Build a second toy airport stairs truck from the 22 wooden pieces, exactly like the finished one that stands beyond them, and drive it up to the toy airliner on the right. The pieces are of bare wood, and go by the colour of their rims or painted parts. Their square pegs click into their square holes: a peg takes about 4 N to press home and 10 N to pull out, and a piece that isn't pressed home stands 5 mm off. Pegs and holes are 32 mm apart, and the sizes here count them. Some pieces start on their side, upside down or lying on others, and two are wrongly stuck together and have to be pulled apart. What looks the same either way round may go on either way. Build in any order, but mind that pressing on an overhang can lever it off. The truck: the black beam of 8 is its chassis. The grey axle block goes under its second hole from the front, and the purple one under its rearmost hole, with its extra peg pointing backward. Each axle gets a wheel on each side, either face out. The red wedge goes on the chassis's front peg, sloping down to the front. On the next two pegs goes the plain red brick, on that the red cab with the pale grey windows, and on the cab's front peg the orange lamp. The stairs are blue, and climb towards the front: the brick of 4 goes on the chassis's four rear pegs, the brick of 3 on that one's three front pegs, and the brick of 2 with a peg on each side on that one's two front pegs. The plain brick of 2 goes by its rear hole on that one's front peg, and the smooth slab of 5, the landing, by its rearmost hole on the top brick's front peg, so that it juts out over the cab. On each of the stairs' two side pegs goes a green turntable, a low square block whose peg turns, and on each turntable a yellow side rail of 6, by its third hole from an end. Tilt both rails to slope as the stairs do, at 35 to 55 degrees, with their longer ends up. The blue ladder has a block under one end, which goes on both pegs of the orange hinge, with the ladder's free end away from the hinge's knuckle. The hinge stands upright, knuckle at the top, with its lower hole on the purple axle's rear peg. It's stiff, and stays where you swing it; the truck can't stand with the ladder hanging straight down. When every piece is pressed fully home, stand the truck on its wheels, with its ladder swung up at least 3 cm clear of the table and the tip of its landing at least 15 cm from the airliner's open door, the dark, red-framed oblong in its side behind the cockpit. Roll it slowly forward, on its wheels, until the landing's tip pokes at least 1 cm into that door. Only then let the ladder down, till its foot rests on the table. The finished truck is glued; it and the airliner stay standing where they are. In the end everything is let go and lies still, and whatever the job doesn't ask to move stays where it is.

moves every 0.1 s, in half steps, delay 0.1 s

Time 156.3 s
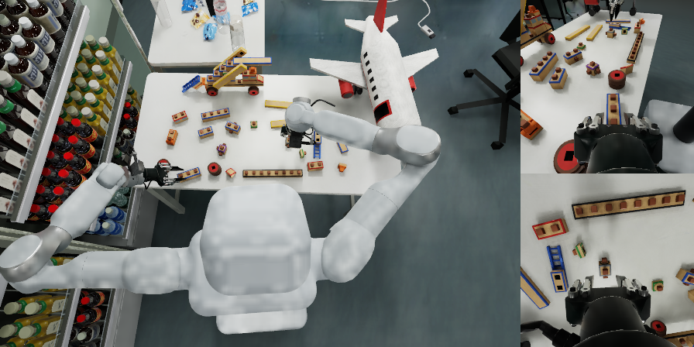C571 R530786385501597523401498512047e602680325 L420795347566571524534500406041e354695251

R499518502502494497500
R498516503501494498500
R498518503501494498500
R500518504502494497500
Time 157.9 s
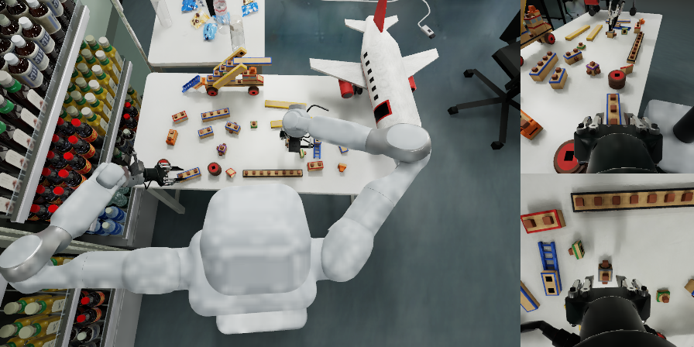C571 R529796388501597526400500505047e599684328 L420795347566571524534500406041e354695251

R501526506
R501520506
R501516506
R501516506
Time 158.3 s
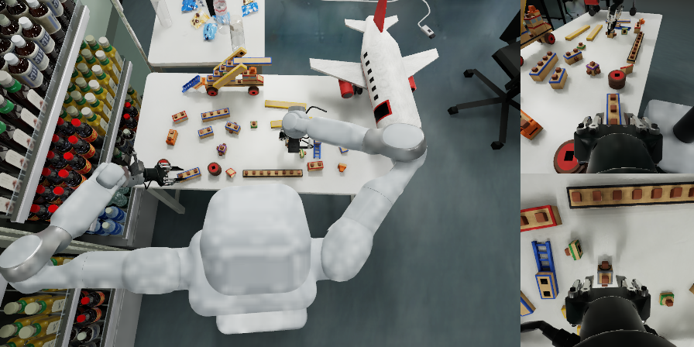C571 R529800389501597526400500505047e598686329 L420795347566571524534500406041e354695251

R501514506
R501514506
R501514506
R501508503502502501460e504512498
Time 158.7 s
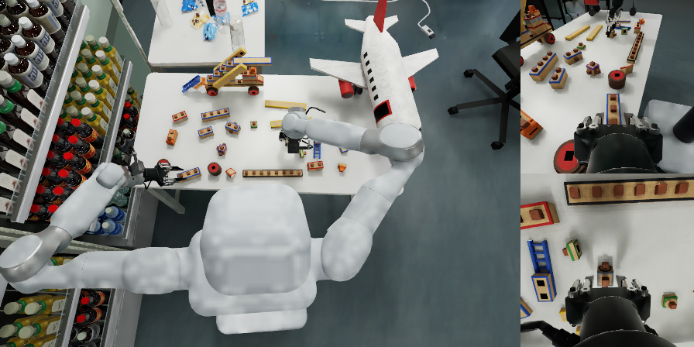C571 R529803390501597526400500505047e597688329 L420795347566571524534500406041e354695251

R502502501502502501460e505510496
R500498500500502500464
R500498500500500500470
R497498501500500500470
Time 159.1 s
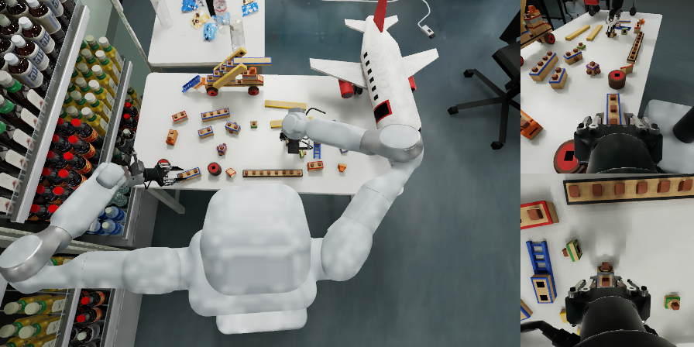C571 R530804390502597526400500506031e597689329 L420795347566571524534500406041e354695251

R497498501500500500470
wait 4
R500478500500502500490
R500456500500504500490
R474444481502508501490
R449446458502514501490
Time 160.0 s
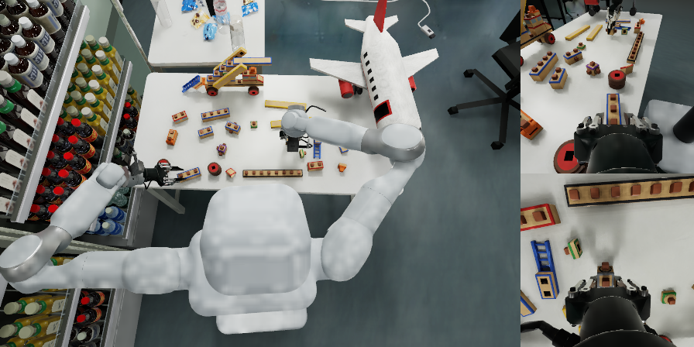C571 R529797389503597526401501511031e597687330 L420795347566571524534500406041e354695251

R433466445499510502490
R435480449501506503490
R443490452500508500490e474508519
R443496449500508500490
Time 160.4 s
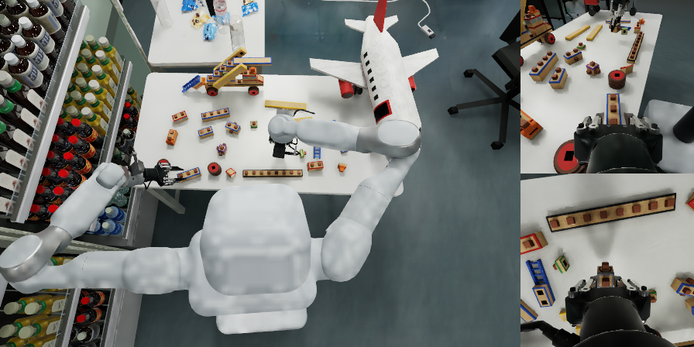C571 R518792380505597526402500518031e593685332 L420795347566571524534500406041e354695251

R441502451499508502490
R451504454499506502490
R464502467500504500490
R477512476e470490514
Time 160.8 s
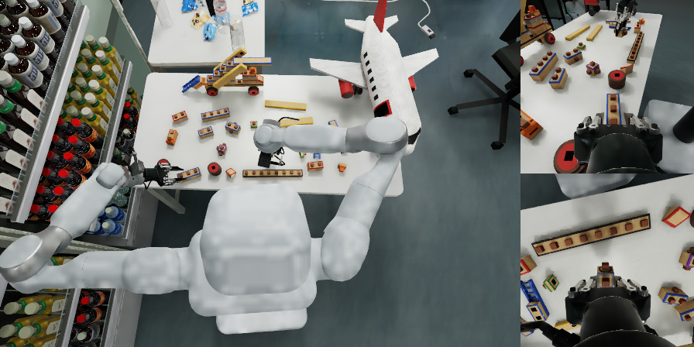C571 R508792371506597525403499524031e586687336 L420795347566571524534500406041e354695251

R484522485500504500490e472490513
R492524490
R493520493
R495516492
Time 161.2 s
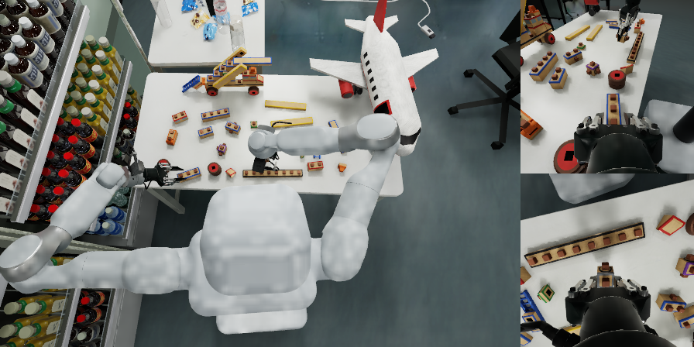C571 R504795368506597525404499526031e582686338 L420795347566571524534500406041e354695251

R496514495500502500490
R496514495e484492506
R496514495500502500490e481490507
R497512498
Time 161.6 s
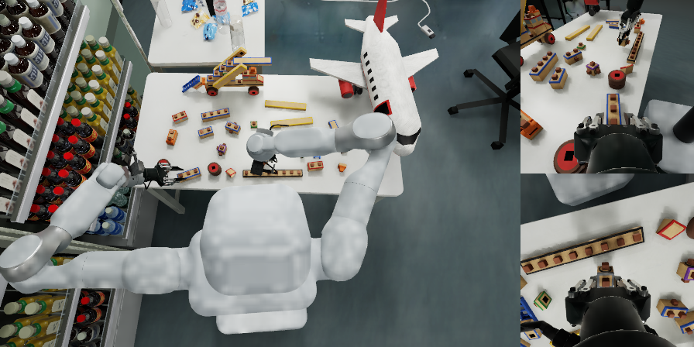C571 R503799366506597525404499527031e580687339 L420795347566571524534500406041e354695251

R498508499
R500504500
hold
hold
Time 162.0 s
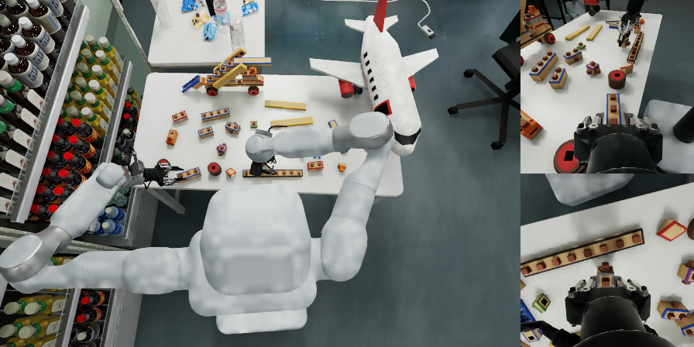C571 R502799366506597525404499528031e578687340 L420795347566571524534500406041e354695251

R503506499501502498490
R501510498501504498490
R502514497
R503512499
R502512501
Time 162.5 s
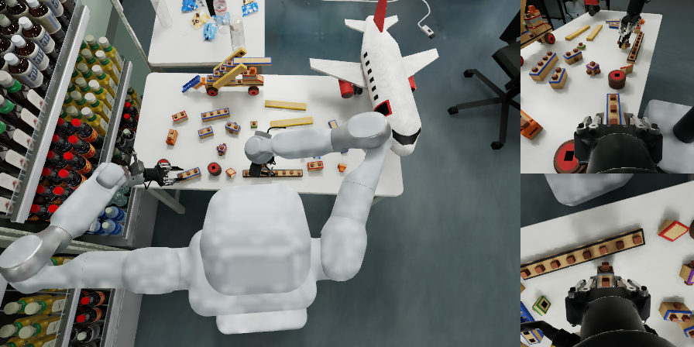C571 R502801366507596525404500529031e577688340 L420795347566571524534500406041e354695251

R499514502
R502514501
R503512499
R502506501
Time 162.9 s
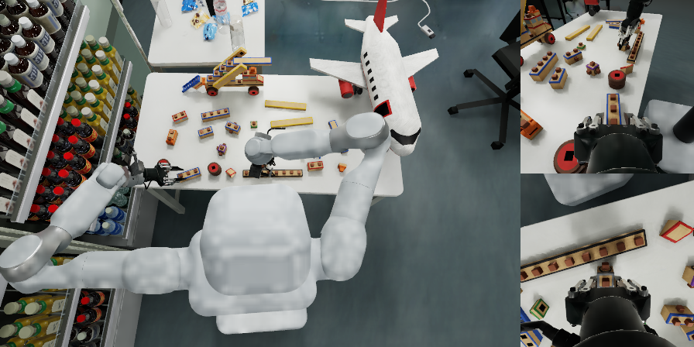C571 R502804366507596525404500529031e577689340 L420795347566571524534500406041e354695251

hold
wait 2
R502502501500500500514
R502502501500500500511
R502502501500500500510
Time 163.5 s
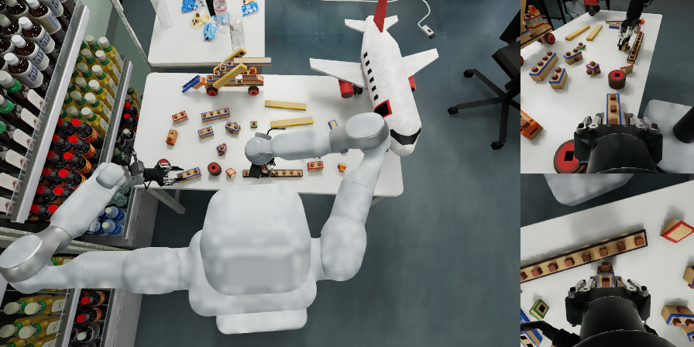C571 R502804366507596525404499529039e577689340 L420795347566571524534500406041e354695251

hold
hold
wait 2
R500488496
R498476492
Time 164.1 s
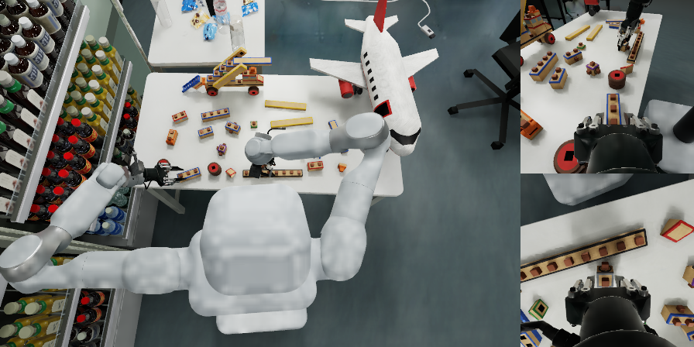C571 R503804366508597525404500530041e577688340 L420795347566571524534500406041e354695251

R493450488
R489430488
R489440491491508506506
R493460493481516511506
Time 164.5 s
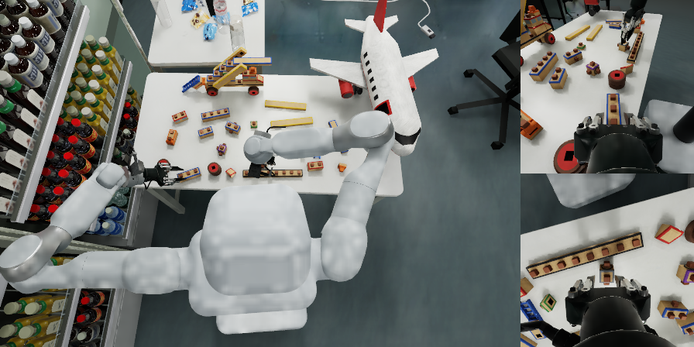C571 R502795363508597523405501530042e579685339 L420795347566571524534500406041e354695251

R506476502479524515500e535490482
R512484500478526516500e541494481
R517488499479526518500
R516488498479526518500
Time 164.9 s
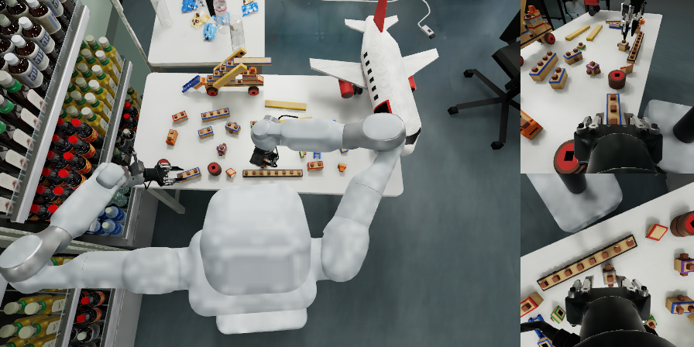C571 R504791360499600503412497547047e587684335 L420795347566571524534500406041e354695251

R518490495479526518500
R516490498481528519500
R517492496483530520500
R517494496483528520500
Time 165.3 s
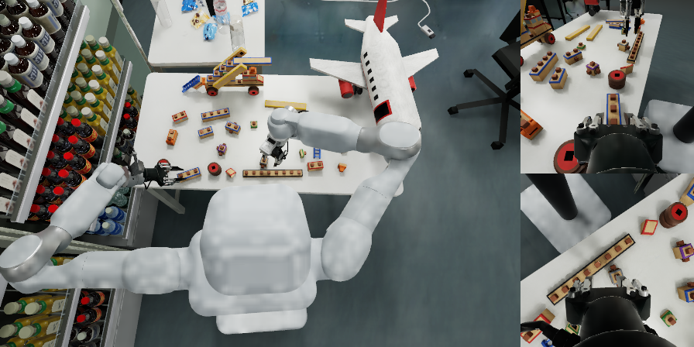C571 R508790357485598489423496564047e597688329 L420795347566571524534500406041e354695251

R518494495484528521500
R517492496484530521500
R518492495484530521500
R518494497487530520500
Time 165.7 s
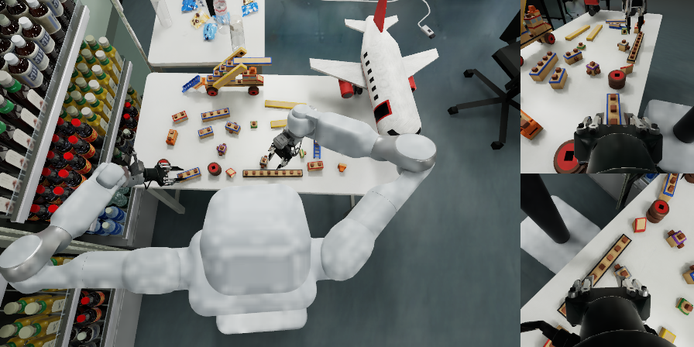C571 R511789355470594482437495577047e606692322 L420795347566571524534500406041e354695251

R519494496488532519500
R519494493490532520500
R517494492490530520500
R518496490490530520500
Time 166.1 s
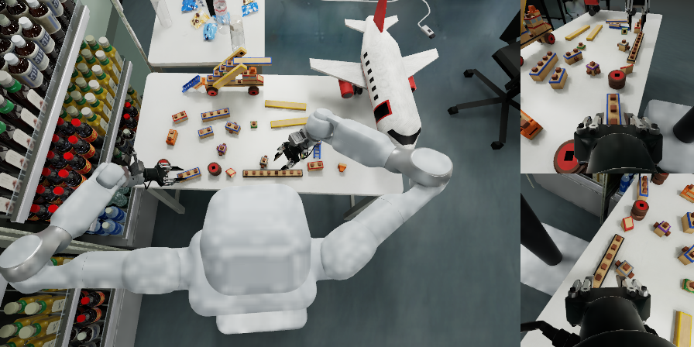C571 R516789354452586483459495591047e617696310 L420795347566571524534500406041e354695251

R515496491491532521500
R518498487491532521500
R513502487493532519500
R506508490494532517500
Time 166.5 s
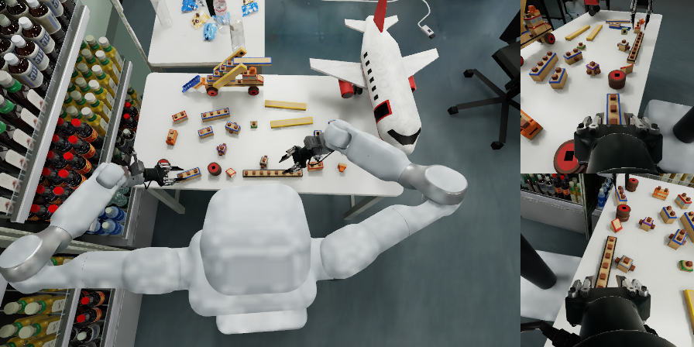C571 R519789352438578490480497598047e623697300 L420795347566571524534500406041e354695251

R497510491495522511500
R490510494496512507500
R485508497498506503500
R487508501500506504500
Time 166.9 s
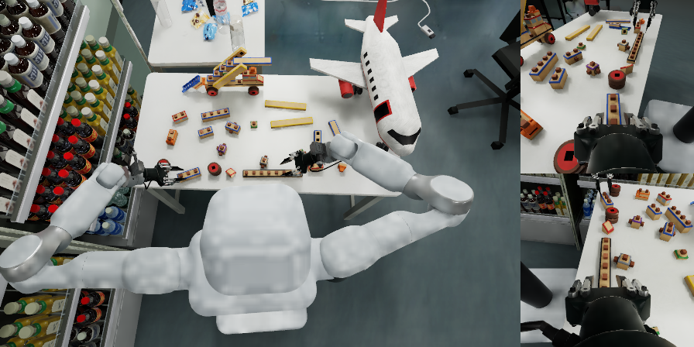C571 R518792351431573497495499600047e626699294 L420795347566571524534500406041e354695251

R486508500500506504500
R487508499498506503500
R488504497
R493500500
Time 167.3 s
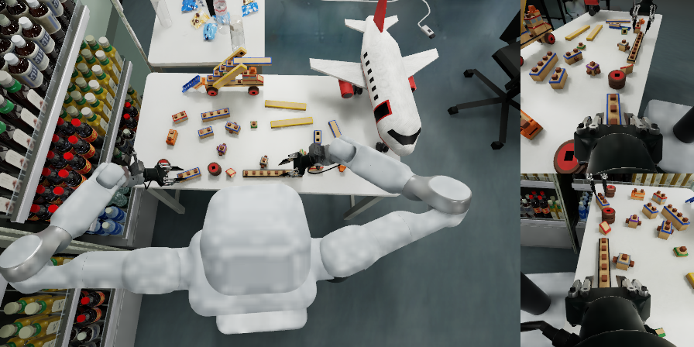C571 R516793351430571499498500600047e626700294 L420795347566571524534500406041e354695251

R496498500
R497498501
hold
R496498502
R496498502
Re502506494
Re503506492
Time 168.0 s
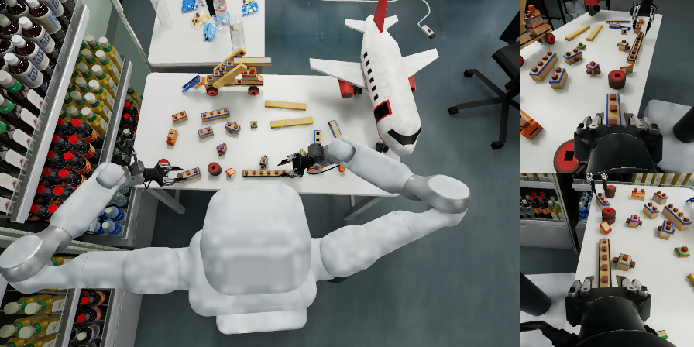C571 R515793351430571499498500600047e626700294 L420795347566571524534500406041e354695251

hold
hold
hold
R490512501
R478526500
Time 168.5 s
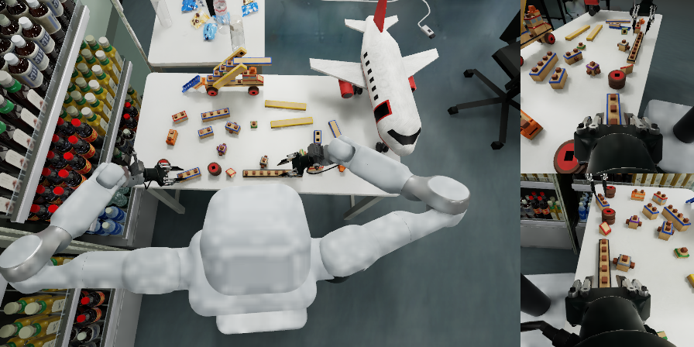C571 R515794351430571499499500600047e625701295 L420795347566571524534500406041e354695251

R481520500
R485520497
R483522501
R481524497
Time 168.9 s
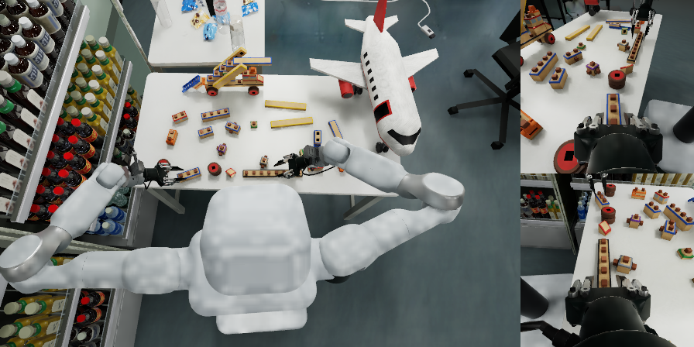C571 R511797351429571499499500600047e624703297 L420795347566571524534500406041e354695251

R486520500
R488516500
R490514501
R490514501
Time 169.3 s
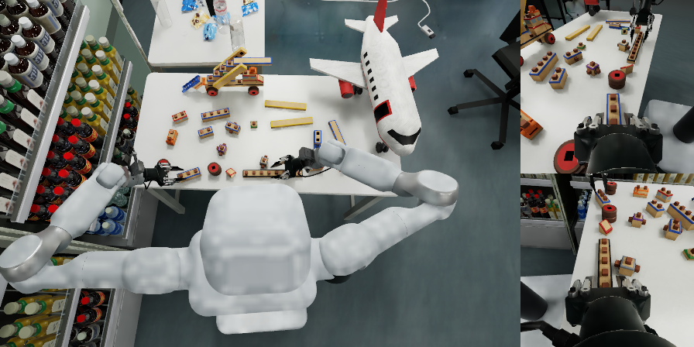C571 R508801351429571499498500600047e622705300 L420795347566571524534500406041e354695251

R490514501
R491512499
R496508500500500500460
R497506501500500500460
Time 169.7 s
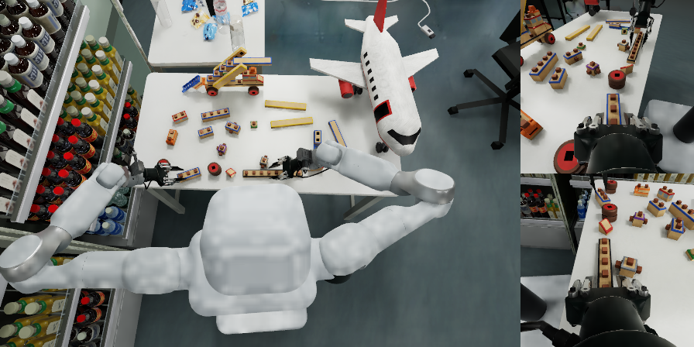C571 R506802351429571499498500600041e621706301 L420795347566571524534500406041e354695251

R499504502500500500465
R499504502500500500470
R500504500500500500470
R500504500500500500470
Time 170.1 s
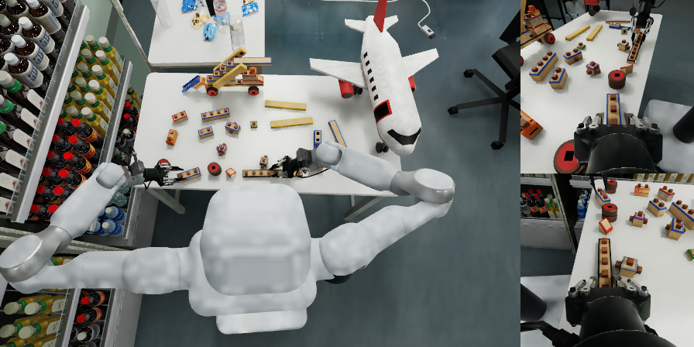C571 R506802351429571499498500600031e622706301 L420795347566571524534500406041e354695251

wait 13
R502484501501506498490
R502464501501512498490
R494436498500524500490
R482420495501534503490
R477444488502524504490
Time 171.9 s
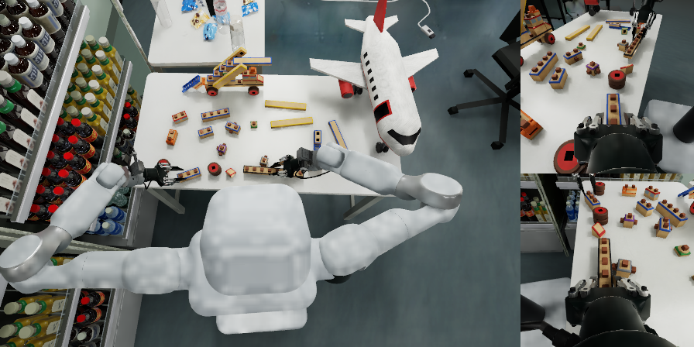C571 R507796352431572509513500599031e624704297 L420795347566571524534500406041e354695251

R478474483501514503490
R484492488499512502490
R483492489501512503490
R485494490501512503490
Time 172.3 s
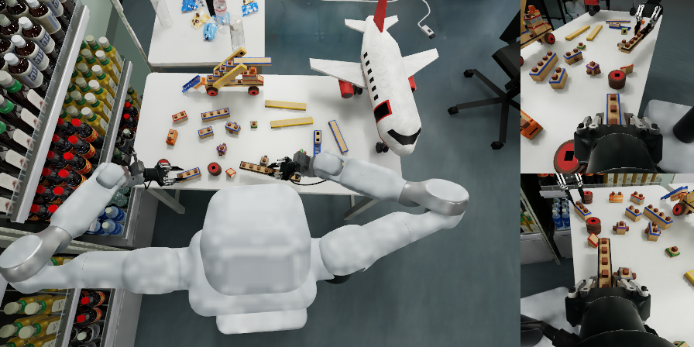C571 R503791350432571519527499596031e626703293 L420795347566571524534500406041e354695251

R489494491
R496494495
R499494502
R497494501
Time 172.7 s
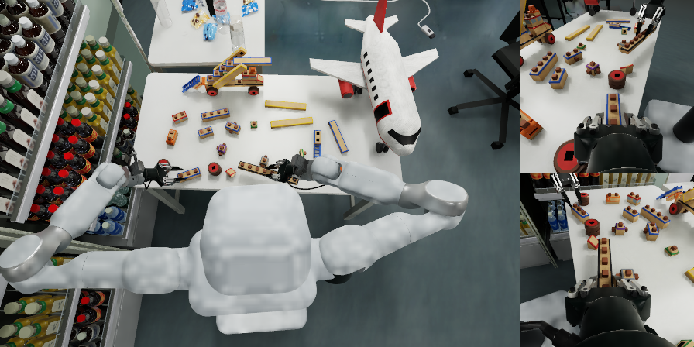C571 R502791349432571521529500596031e626704293 L420795347566571524534500406041e354695251

R497494501
R498494499
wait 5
R479500522
R456500543
R444498557
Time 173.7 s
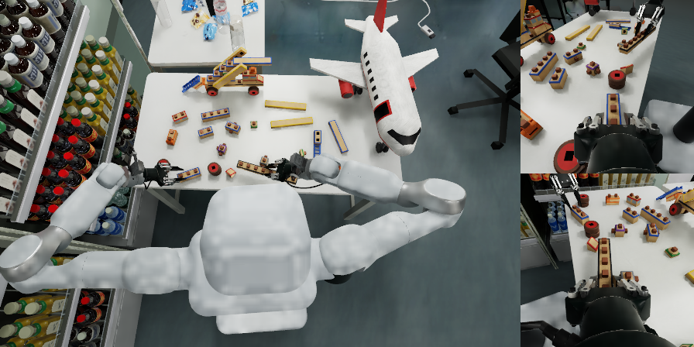C571 R499790351432570520529501596031e625705295 L420795347566571524534500406041e354695251

R469500537
R471500538
R460502548
R448498555501502498490
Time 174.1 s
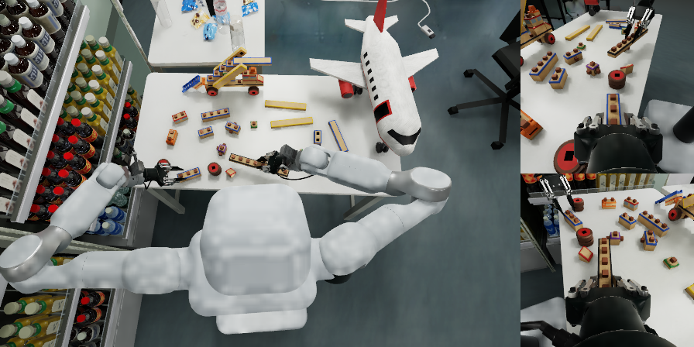C571 R490790358432570520529501596031e619708305 L420795347566571524534500406041e354695251

R469500537
R473500530e475490536
R475502531e473486538
R476502530
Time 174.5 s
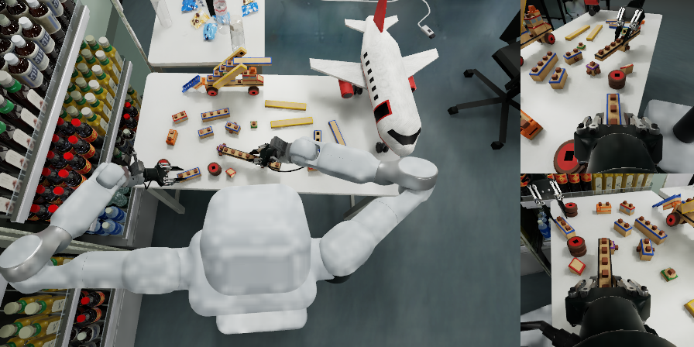C571 R483790366432571521530500595031e612709313 L420795347566571524534500406041e354695251

R482504524
R485504519
R486502517
R491500513e486480517
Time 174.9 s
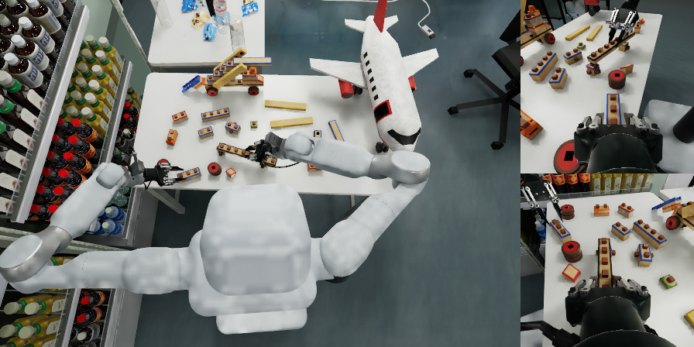C571 R479790369433571521530500595031e608709318 L420795347566571524534500406041e354695251

R497502508e490474515
R502506504
R502508501
R499508502
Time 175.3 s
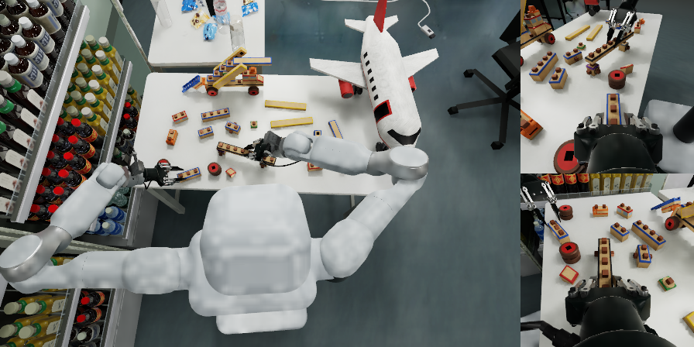C571 R479790370433571521530500595031e607706320 L420795347566571524534500406041e354695251

R501510503
R501512503e494486510
R499514502e491484511
R501514503
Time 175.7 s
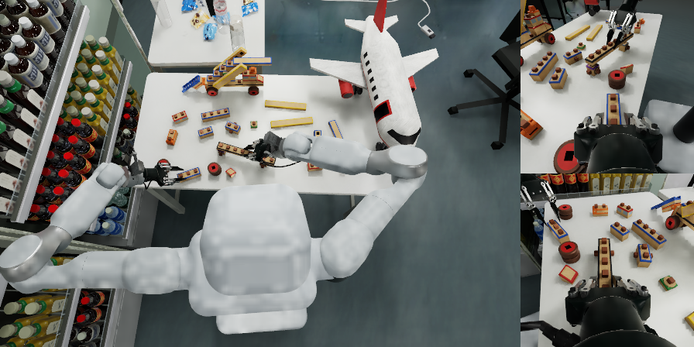C571 R478792371432571521530500595031e606705321 L420795347566571524534500406041e354695251

R502512501
R503508499
hold
hold
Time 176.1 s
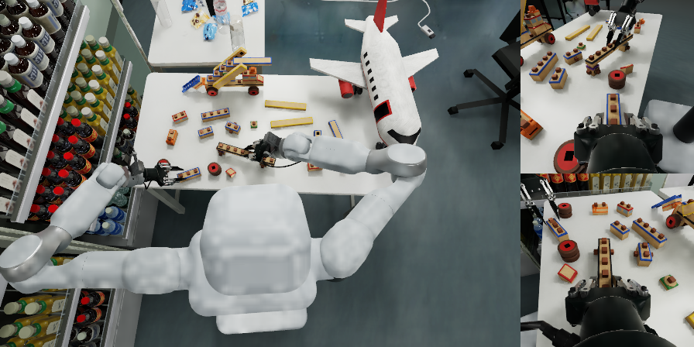C571 R478793371433571521530500595031e606705322 L420795347566571524534500406041e354695251

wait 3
R501512498
R505520496498500499490
R509528494495502497490
R513534491494502494490
R513532491496500495490
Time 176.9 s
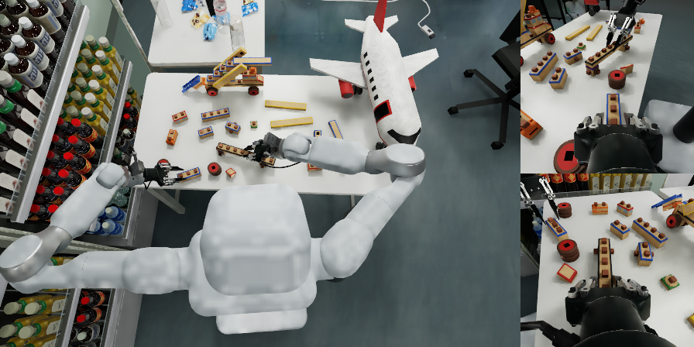C571 R478795371433571521530500595031e605705322 L420795347566571524534500406041e354695251

R513524491
R513524491e498494503
R513524491496502495490e498494503
R513524491496502495490
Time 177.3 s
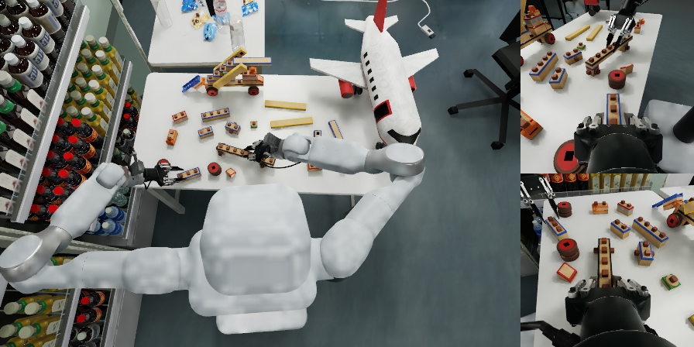C571 R478795371432570521530500595031e605705322 L420795347566571524534500406041e354695251

R508508495498500496490
R502494501500500500490
R502494501
R502496501
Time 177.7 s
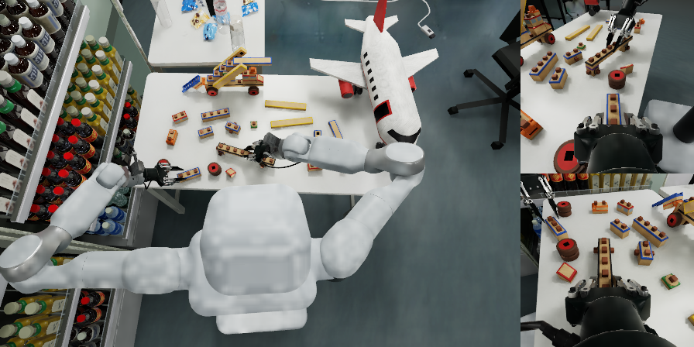C571 R478795371433571521530500595031e605704322 L420795347566571524534500406041e354695251

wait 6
R500502500
R502506501
R502506501500500500514
R502506501500500500511
R502504501501500498510
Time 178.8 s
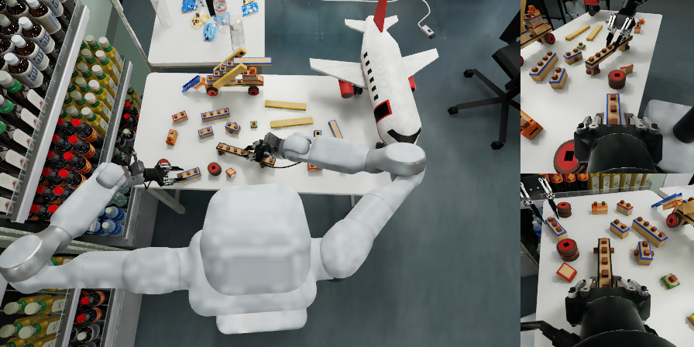C571 R478794371432570521530501595040e605704322 L420795347566571524534500406041e354695251

R502506501
R503506499
R501504498
R501504498
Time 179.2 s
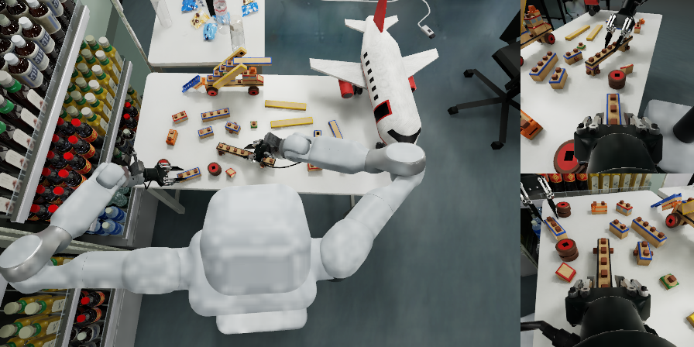C571 R478794371432571522530500595041e606704322 L420795347566571524534500406041e354695251

R509494497
R516484494
R534464491
R545452489
R554444494 L506478502500508500506
